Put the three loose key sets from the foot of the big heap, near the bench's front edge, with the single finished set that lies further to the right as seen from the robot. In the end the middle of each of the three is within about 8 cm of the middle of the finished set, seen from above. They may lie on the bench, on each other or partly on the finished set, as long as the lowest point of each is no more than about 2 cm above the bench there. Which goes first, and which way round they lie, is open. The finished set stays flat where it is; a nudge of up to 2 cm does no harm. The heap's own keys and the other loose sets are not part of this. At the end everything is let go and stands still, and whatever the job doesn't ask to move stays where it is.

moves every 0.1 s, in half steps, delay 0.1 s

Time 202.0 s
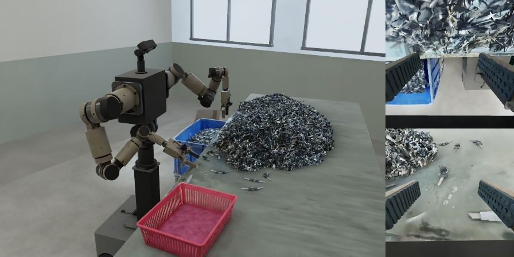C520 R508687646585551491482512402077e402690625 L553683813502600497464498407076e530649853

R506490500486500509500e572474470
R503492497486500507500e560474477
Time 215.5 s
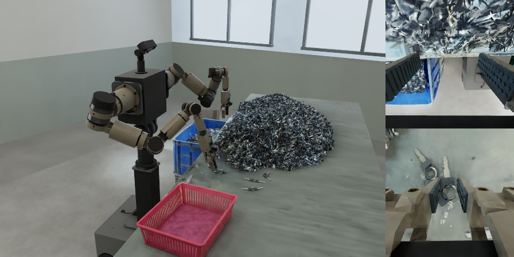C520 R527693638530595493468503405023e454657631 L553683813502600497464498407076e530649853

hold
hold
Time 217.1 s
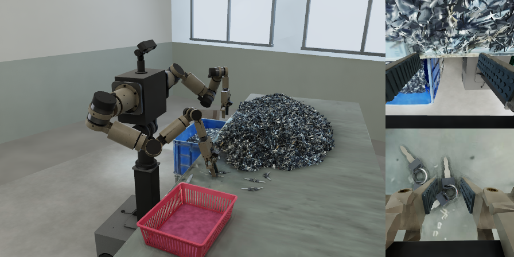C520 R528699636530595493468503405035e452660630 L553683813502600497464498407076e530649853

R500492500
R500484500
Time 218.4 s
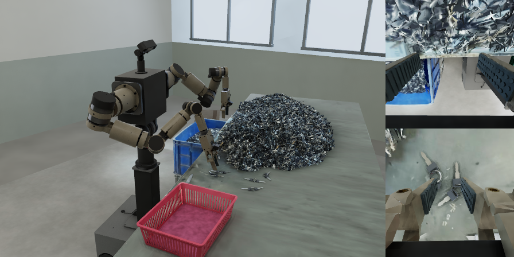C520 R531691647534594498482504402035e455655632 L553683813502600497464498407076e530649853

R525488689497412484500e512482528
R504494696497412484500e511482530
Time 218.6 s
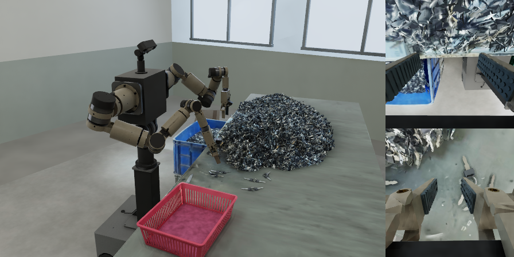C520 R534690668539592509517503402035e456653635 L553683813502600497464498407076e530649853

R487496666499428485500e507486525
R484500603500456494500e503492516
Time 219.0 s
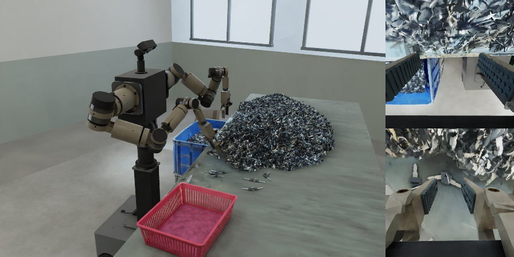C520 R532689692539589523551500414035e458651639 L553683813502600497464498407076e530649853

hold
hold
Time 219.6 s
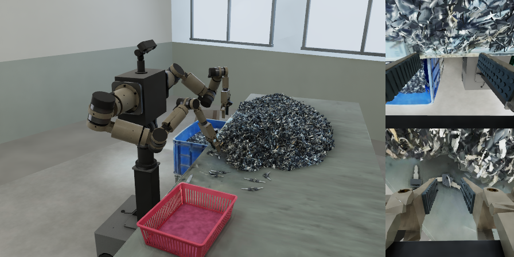C520 R534691693539589523551500414030e458650640 L553683813502600497464498407076e530649853

R511520507e505486490
R508512504e506484481
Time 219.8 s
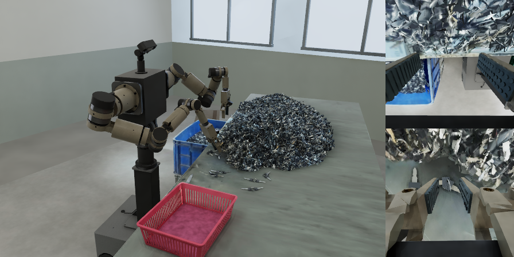C520 R535693695538589524552501415030e458649640 L553683813502600497464498407076e530649853

R505512496
R503518501
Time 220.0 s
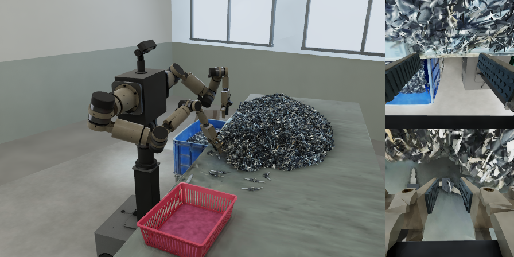C520 R535694695539589523552500414030e459649639 L553683813502600497464498407076e530649853

R503516501
R503512501
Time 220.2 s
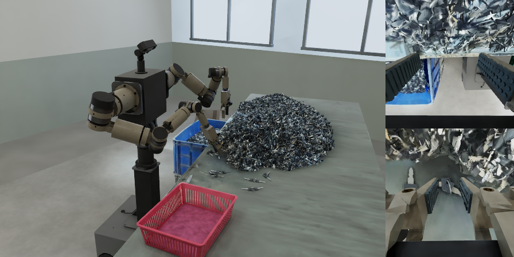C520 R536696695539589523552500414030e458649639 L553683813502600497464498407076e530649853

R500512500e502494487
R500508500500498500470e504492486
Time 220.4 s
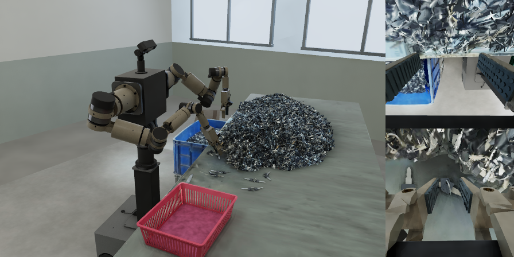C520 R536697695538589524552500414030e458649638 L553683813502600497464498407076e530649853

R501502497497498499470
R500500500500500500482
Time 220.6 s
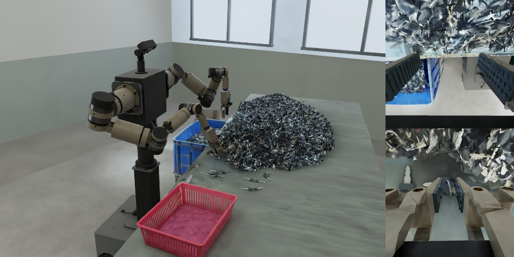C520 R536697695539589523552500415002e458648637 L553683813502600497464498407076e530649853

hold
hold
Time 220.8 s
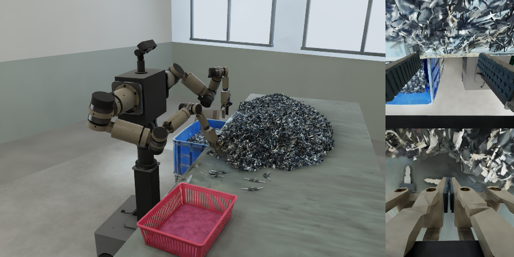C520 R536697695538589524552500415002e459648637 L553683813502600497464498407076e530649853

hold
R500490500
R499482498
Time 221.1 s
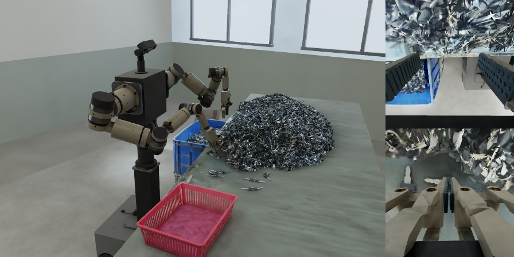C520 R536697695538589523552500415002e459648637 L553683813502600497464498407076e530649853

R499476498
R499474496
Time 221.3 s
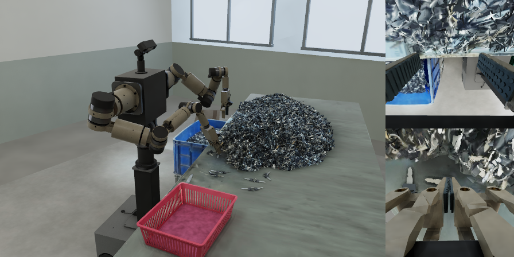C520 R536694694538589523552500415002e459647637 L553683813502600497464498407076e530649853

R499476492
R498478488
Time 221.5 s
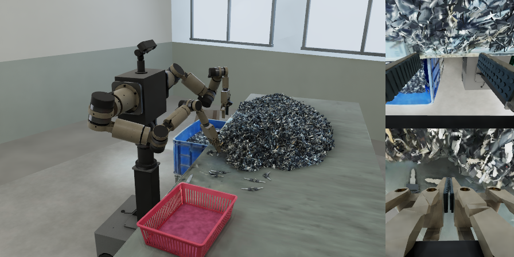C520 R535692694538589524552500415002e460646636 L553683813502600497464498407076e530649853

R499488492
hold
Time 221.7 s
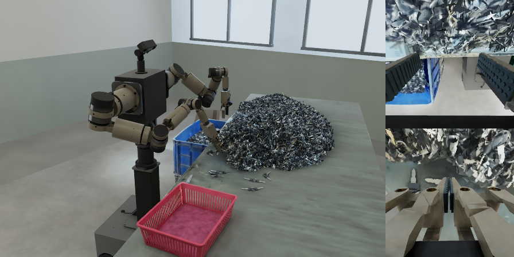C520 R535690693538589524552500415002e460645636 L553683813502600497464498407076e530649853

hold
hold
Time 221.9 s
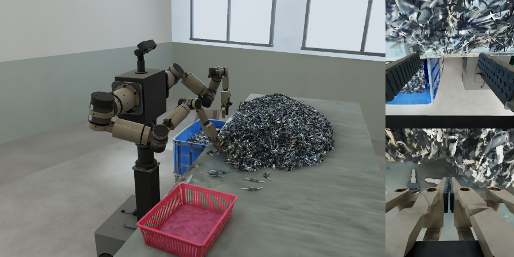C520 R535690693538589524552500415002e460645635 L553683813502600497464498407076e530649853

R499500496500502500499e500502500
R495502485499512503499e497506499
R491506469497522503499e497508497
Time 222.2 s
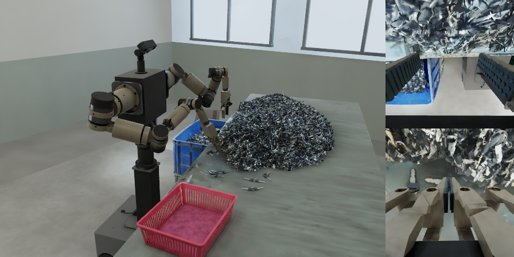C520 R535690691539590521548500412002e460646635 L553683813502600497464498407076e530649853

R491508457497530503499e494514494
R487508445498540505499e492516494
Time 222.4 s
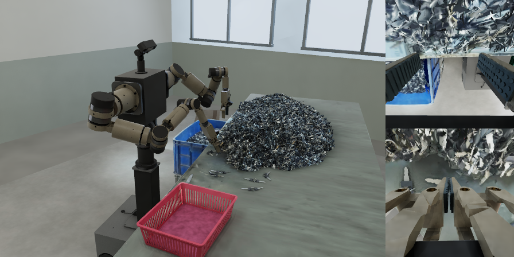C520 R534691686540590515538499407002e459647635 L553683813502600497464498407076e530649853

R485506440499546503499e492518494
R484504436498548501499e489520493
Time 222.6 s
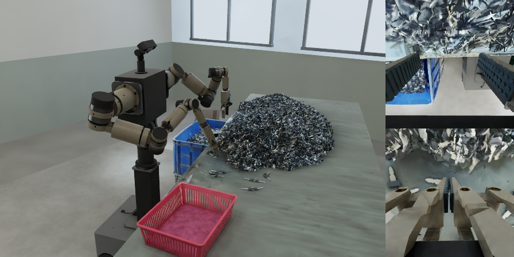C520 R532692679541591507520499402002e458649634 L553683813502600497464498407076e530649853

R481500435499550498499e489518493
R482496436501548496499e489518493
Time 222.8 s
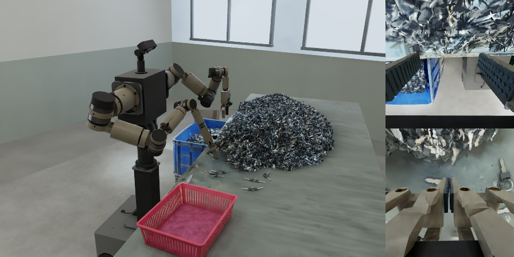C520 R530692671542591499500498400002e457651633 L553683813502600497464498407076e530649853

R484496442501544496499e492516496
R485496452501538496499e493512498
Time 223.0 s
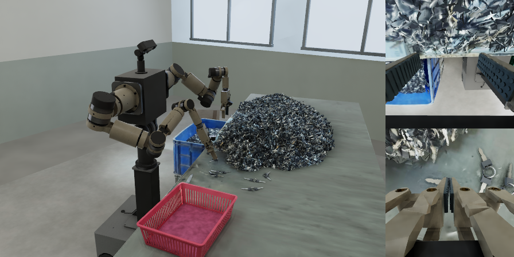C520 R528691664543590491482499402002e456653633 L553683813502600497464498407076e530649853

R488496466501528496499e495510498
R493496481501516497499e497506497
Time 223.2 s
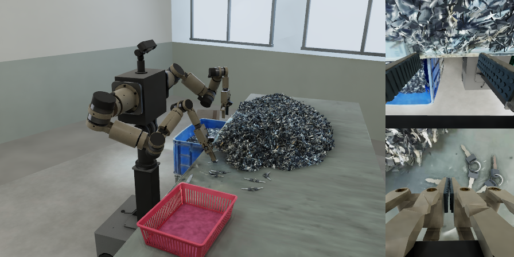C520 R527690660543589486471499404002e455654632 L553683813502600497464498407076e530649853

R497498492502506499499e499502498
hold
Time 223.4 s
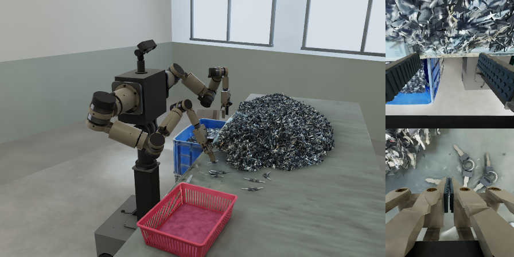C520 R526690659543589486469500405002e455654632 L553683813502600497464498407076e530649853

hold
hold
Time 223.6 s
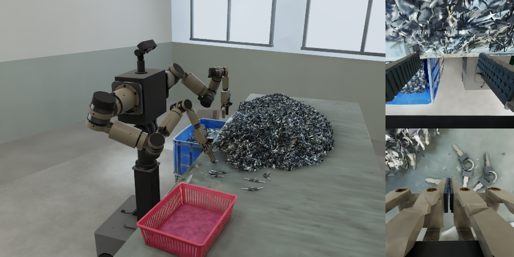C520 R526690659543589486468500405002e455655632 L553683813502600497464498407076e530649853

hold
R498510494
R496518489
R497512491
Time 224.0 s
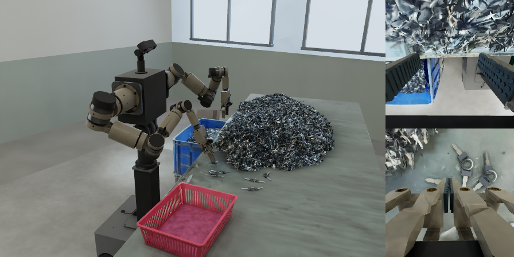C520 R526692658543589486468500405002e454656631 L553683813502600497464498407076e530649853

R499512496
R499518498e488522513
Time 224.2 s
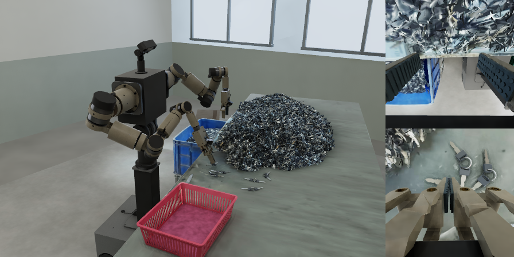C520 R526693657543589486468500405002e453657631 L553683813502600497464498407076e530649853

R499516496e488522515
R498514501
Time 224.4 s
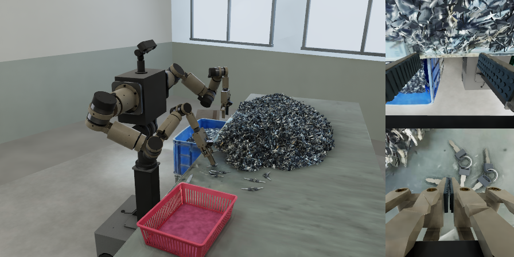C520 R526695657543589486468500405002e452659632 L553683813502600497464498407076e530649853

R500512500
R500506500500500500523
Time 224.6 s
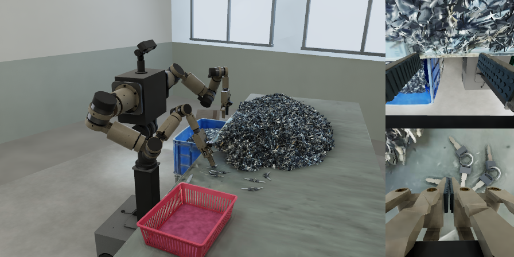C520 R526696657543589486468500405002e452660632 L553683813502600497464498407076e530649853

R500500500500500500523
R500498500500500500517
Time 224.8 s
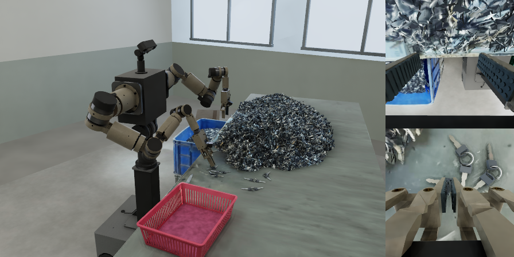C520 R526696657543589486468500405021e451660632 L553683813502600497464498407076e530649853

Re498506511
R500492500e500504513
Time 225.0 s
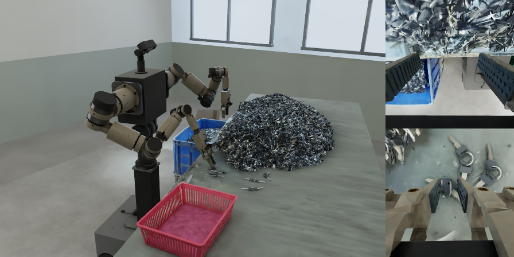C520 R526696657543589485468500405024e451660633 L553683813502600497464498407076e530649853

R499486503
R499478503
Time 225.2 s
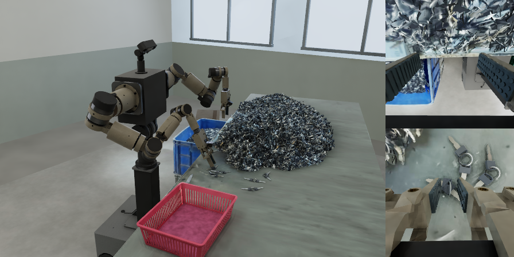C520 R526695657543589486468500405024e452660634 L553683813502600497464498407076e530649853

R499472504
R501474510500500500510
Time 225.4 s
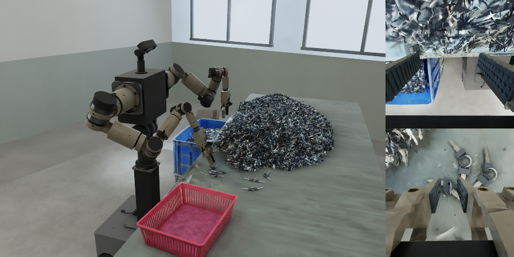C520 R525692658543589486468500405024e453658634 L553683813502600497464498407076e530649853

R500478513500500500510
R498488507500500500507
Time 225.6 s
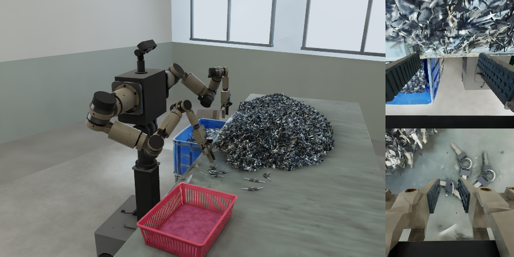C520 R525690659543589486468500405032e454657635 L553683813502600497464498407076e530649853

R501496502
hold
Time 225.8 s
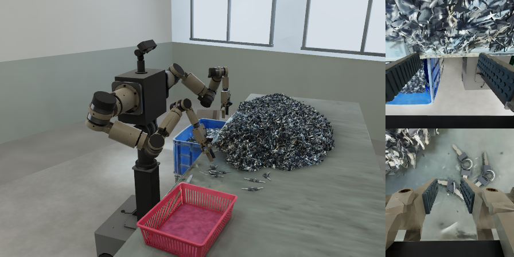C520 R525689659543589486468500405033e454657636 L553683813502600497464498407076e530649853

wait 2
R501498508e499500504
R502498531503502497500e504494511
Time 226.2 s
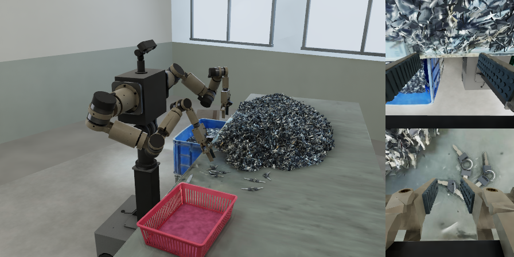C520 R525689660543589486468500405033e454656636 L553683813502600497464498407076e530649853

R504496560506504494500e507490521
R502494584510506492500e511482532
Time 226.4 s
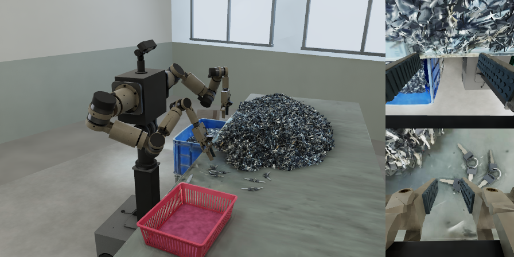C520 R526689666545589487466503406033e455655638 L553683813502600497464498407076e530649853

R499494598513508493500e511478536
R494494604513508493500e513474542
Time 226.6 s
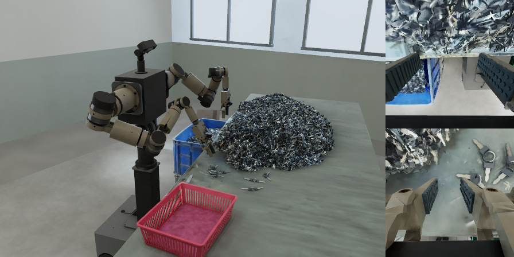C520 R526688677546588490463509407033e456653642 L553683813502600497464498407076e530649853

R489496608513508493500e509476543
R483500602513510493500e507476542
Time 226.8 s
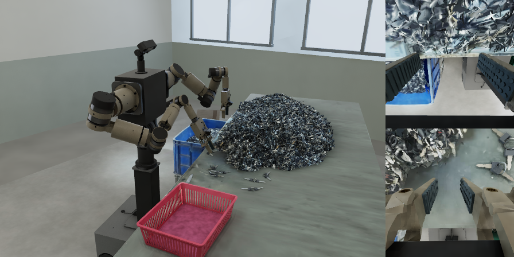C520 R525688690548587493461515409033e458650647 L553683813502600497464498407076e530649853

R481502590511510494500e505478538
R482504574509508497500e503482533
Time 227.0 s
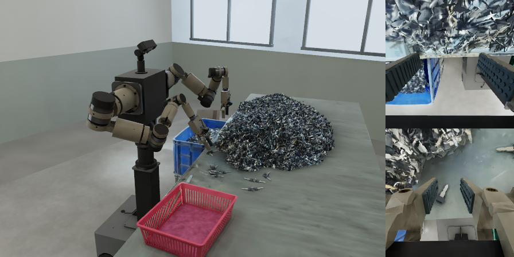C520 R522688700550586495457520412033e458647651 L553683813502600497464498407076e530649853

R485504554508506497500e502486523
R491502529e500492513
